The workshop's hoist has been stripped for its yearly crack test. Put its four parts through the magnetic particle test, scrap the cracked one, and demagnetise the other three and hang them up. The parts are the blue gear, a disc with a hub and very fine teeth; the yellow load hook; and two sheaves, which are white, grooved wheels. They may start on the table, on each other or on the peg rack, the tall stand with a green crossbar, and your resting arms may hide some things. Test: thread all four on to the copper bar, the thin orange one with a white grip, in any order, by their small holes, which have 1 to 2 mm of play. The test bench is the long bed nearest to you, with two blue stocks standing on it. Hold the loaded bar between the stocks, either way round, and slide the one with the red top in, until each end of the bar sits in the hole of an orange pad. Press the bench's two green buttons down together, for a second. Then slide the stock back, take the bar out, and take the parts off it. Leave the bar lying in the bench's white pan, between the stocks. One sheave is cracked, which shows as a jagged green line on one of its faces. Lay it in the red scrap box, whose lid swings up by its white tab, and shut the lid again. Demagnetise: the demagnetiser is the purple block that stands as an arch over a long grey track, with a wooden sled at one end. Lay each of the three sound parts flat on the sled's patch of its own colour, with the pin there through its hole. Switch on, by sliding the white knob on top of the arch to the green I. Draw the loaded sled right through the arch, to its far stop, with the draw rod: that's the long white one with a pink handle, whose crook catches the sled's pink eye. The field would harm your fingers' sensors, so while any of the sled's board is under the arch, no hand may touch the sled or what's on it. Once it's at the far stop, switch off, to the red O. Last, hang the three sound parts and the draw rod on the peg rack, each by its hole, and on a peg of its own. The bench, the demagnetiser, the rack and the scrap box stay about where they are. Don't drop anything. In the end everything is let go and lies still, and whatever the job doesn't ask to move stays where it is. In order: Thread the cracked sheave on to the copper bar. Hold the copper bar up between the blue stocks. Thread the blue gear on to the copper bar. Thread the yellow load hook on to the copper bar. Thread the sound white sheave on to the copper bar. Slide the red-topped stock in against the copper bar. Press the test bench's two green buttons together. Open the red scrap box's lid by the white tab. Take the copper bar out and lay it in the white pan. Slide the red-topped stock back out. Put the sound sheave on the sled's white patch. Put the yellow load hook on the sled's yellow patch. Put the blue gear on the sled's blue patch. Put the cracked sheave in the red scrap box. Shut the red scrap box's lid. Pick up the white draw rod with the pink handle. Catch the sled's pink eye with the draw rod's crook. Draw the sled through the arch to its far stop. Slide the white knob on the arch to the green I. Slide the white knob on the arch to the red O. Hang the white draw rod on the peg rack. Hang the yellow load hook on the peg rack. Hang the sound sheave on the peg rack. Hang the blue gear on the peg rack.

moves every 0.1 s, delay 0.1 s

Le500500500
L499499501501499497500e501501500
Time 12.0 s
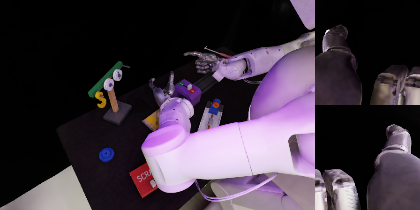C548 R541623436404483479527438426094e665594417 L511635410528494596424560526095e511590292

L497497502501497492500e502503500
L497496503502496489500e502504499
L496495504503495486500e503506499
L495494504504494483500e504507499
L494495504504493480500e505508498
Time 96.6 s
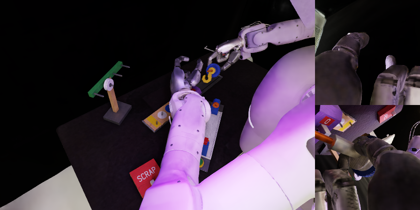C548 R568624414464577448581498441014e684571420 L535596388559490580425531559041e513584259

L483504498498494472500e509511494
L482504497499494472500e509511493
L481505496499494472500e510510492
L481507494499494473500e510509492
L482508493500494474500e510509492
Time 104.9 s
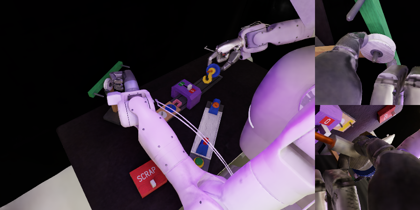C548 R568624414464577448581498441013e684571420 L456613376409518538530463588044e538616272

L503500499
L503500498
L503500498
L503500499
L503500499
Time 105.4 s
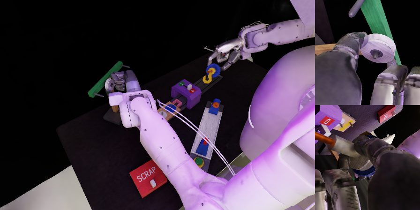C548 R568624414464577448581498441013e684571420 L458613375409518538530463588044e539616271

L503500498
L504500498
L503500498
L502500499
L503500499
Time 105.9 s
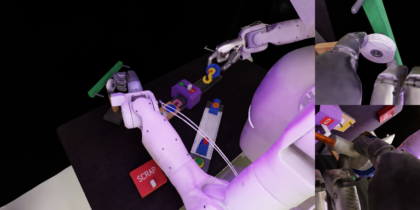C548 R568624414464577448581498441013e684571420 L459612374409518538530463588044e540616270

L504500498
L503500498
L503500499
L503500499
L503500498
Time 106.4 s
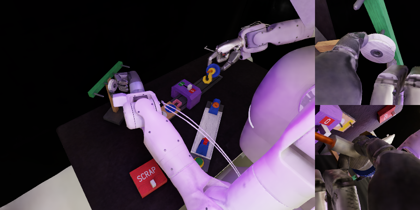C548 R568624414464577448581498441013e684571420 L461612374409518538530463588044e540617269

L503500498
L503500498
L503500498
L503500499
L503500499
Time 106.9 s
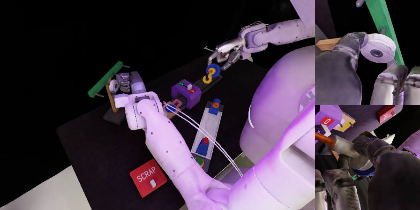C548 R568624414464577448581498441013e684571420 L462612373409518538530463588044e542617268

L503500498
L503500498
L503500498
L503500498
L503500499
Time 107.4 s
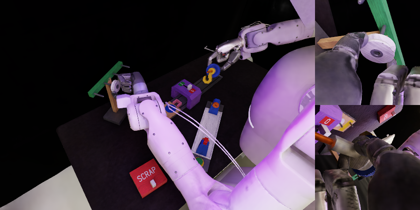C548 R568624414464577448581498441013e684571420 L464612372409518538530463588044e542617267

L503500499
L504500498
L503500498
hold
hold
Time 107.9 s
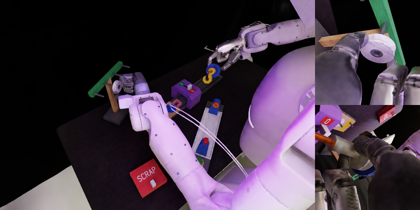C548 R568624414464577448581498441013e684571420 L465612372409518538530463588044e543617267

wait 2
L500485500
L500470500
L500465500
L500466500
L500481500
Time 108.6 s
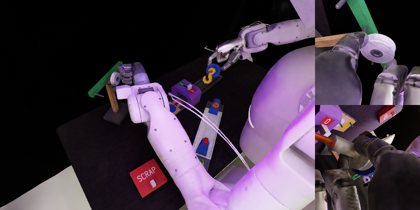C548 R568624414464577448581498441013e684571420 L465598372409519538530463588044e540616267

L500495500e495497497
Le497497497
hold
hold
hold
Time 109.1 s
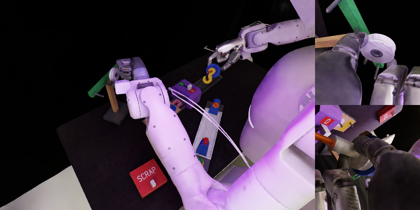C548 R568624414464577448581498441013e684571420 L465597372409518538530463588044e538615267

hold
Le500500500
L500499502500500502490e499500501
L501499503498500504490e498499501
L501498504497501505490e497499501
L502496505496501506490e496498502
L502496506495501508490e495498502
L503495507495501510490e495497502
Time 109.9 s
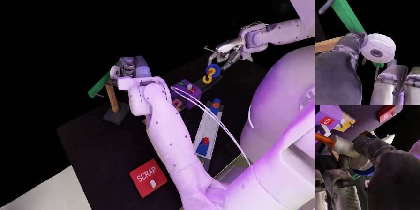C548 R568624414464577448581498441013e684571420 L466596374408512538534471590044e537614268

L504494509494501512490e494497502
L504493510493502513490e493496502
L505492510493502514490e493496502
L506492510492501516490e492495502
L507491511491502517490e492495502
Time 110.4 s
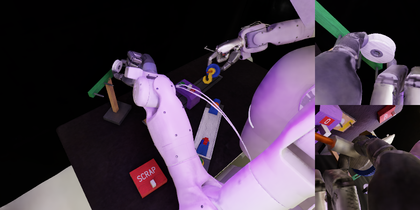C548 R568624414464577448581498441013e684571420 L468593379409494540541492591044e534612269

L508490512491502518490e491494503
L509490512491502520490e491494502
L510489512491502521490e491493502
L511489512490502522490e490493503
L513488512490502523490e490492502
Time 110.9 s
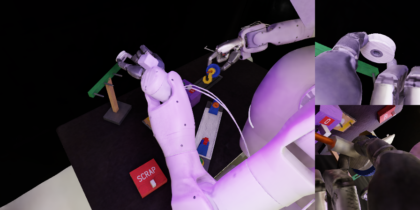C548 R568624414464577448581498441013e684571420 L474587386419466548540528587044e528608270

L514488512490503524490e490492502
L515488512490503525490e490492502
L516489512490502525490e490491503
L518490512490502526490e490491502
L519490511490502527490e490490502
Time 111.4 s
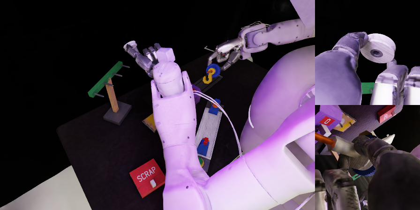C548 R568624414464577448581498441013e684571420 L482581392441445559524558578044e523604271

L520491510491502527490e490490501
L521492509491502528490e491489501
L522494508491502528490e491489500
L523495507492502529490e491489500
L524496506492502529490e491489500
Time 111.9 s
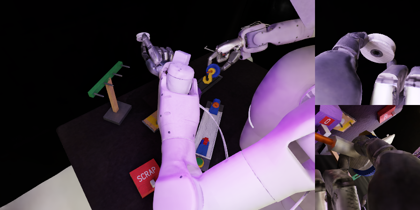C548 R568624414464577448581498441013e684571420 L494577397476435572490575565044e518599272

L524498506492502529490e492488500
L524500504493502529490e492488500
L524502503494502529490e493488499
L524503502495502528490e493489499
L524505500495501528490e493489499
